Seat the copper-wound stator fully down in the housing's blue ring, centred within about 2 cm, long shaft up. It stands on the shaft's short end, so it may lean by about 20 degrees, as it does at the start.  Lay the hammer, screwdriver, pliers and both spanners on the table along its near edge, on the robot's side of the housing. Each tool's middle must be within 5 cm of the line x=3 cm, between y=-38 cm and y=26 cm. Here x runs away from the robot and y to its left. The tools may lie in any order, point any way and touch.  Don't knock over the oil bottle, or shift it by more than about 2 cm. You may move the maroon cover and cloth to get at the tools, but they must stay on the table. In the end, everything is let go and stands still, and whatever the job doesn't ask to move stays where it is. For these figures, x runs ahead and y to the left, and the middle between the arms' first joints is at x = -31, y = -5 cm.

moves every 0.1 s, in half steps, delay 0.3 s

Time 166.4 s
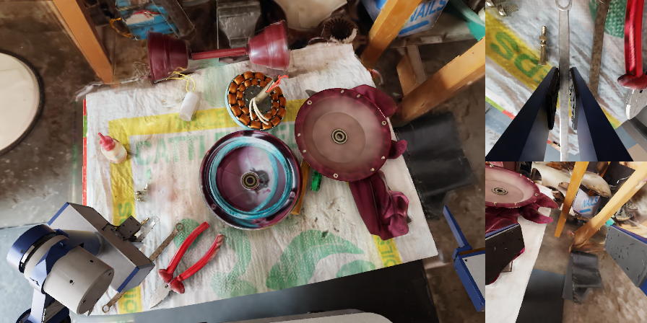C571 R619657284492537593593470520087e645640144 L456678265510599510577499436011e435646205

L500510500500500500516
L500502500500500500516
L500500500500500500508
hold
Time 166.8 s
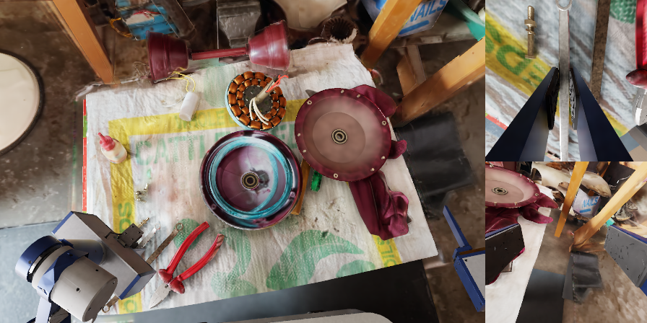C571 R619657284492537593593470520087e645640144 L455682263510599511577499436015e433648200

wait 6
L504468502
L505438507
L531430537512500497500
L554438563523500494500
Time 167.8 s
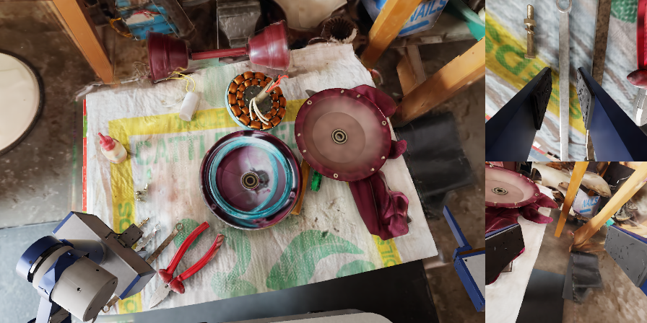C571 R619657284492537593593470520087e645640144 L455682263509599510577499436026e434648201

L569458579529500491509
L575476585529500491509
L575484585529500491507
L574482587529500491505
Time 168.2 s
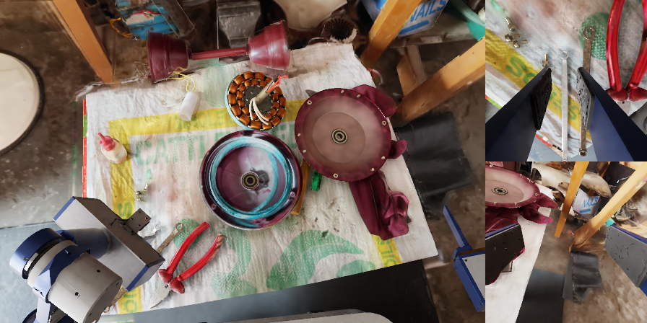C571 R619657284492537593593470520087e645640144 L463669272512597521577504436029e438644208

L575482585529500491507
L577482585529500491505
L577482585529500491506
L575482585529500491505
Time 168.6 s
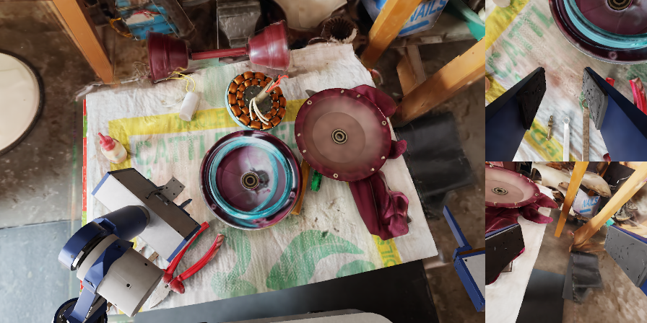C571 R619657284492537593593470520087e645640144 L479665290519589541577512438040e443643210

L575482585529500493500
L575482585529502493500
L577480585531502491500
L575480585531500491500
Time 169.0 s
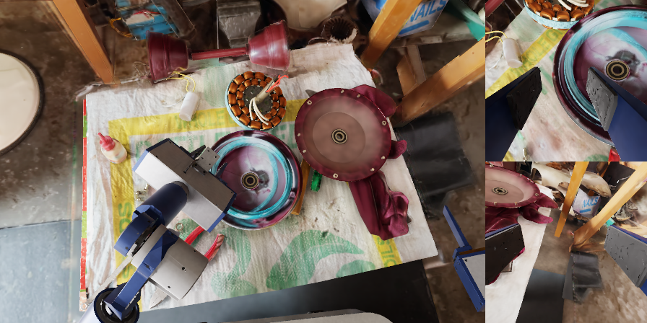C571 R619657284492537593593470520087e645640144 L495662309524577559578520441048e447642211

L564482572525500492500
L555484561521500494500
L540488546514500495500
L529490531510500497500
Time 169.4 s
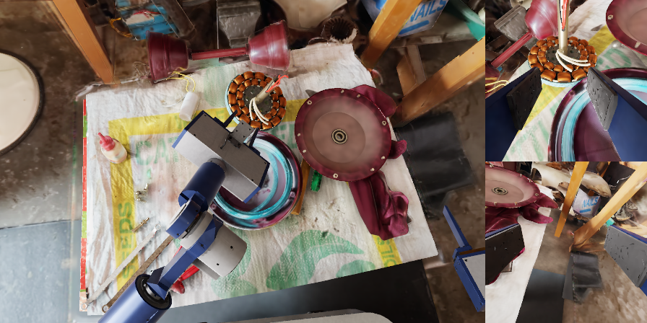C571 R619657284492537593593470520087e645640144 L511658327529561574579528446048e453640213

L515494515506500499500
L504498504
hold
hold
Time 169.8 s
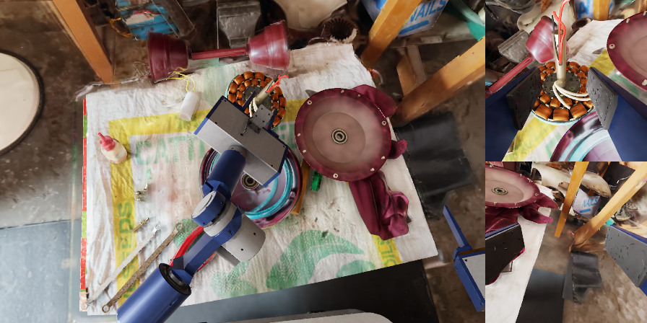C571 R619657284492537593593470520087e645640144 L519656335531552580580531449048e457637215

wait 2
L504512520
L510524541
L512524547
L512522547
L509516537
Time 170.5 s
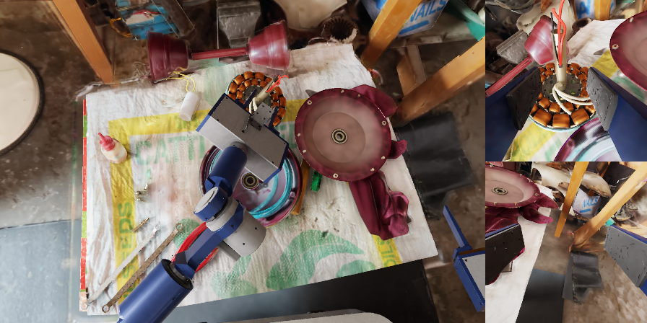C571 R619657284492537593593470520087e645640144 L519659338531552580580531449048e458635217

L508510527
L504506520
L503504514
L501502508500500498460
